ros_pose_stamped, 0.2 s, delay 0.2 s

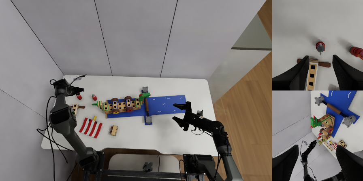R 233 -164 285, 56 66 -50, -64 -4 -76, 74. L 422 484 117, 25 3 -97, 15 -99 0, 45. Camera -82 42 1089, 48 1 -88, 2 -100 0
right_pose: {position: {x: 0.2333, y: -0.1642, z: 0.2852}, orientation: {x: -0.718, y: 0.485, z: -0.053, w: 0.496}}
right_gripper: {position: 0.0741}
left_pose: {position: {x: 0.4224, y: 0.4836, z: 0.1169}, orientation: {x: -0.989, y: -0.074, z: -0.129, w: 0.008}}
left_gripper: {position: 0.0454}

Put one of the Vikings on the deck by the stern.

right_pose: {position: {x: 0.2333, y: -0.1642, z: 0.2850}, orientation: {x: -0.719, y: 0.484, z: -0.052, w: 0.496}}
right_gripper: {position: 0.0744}
left_pose: {position: {x: 0.4306, y: 0.4839, z: 0.0919}, orientation: {x: -0.989, y: -0.071, z: -0.129, w: 0.009}}
left_gripper: {position: 0.0466}
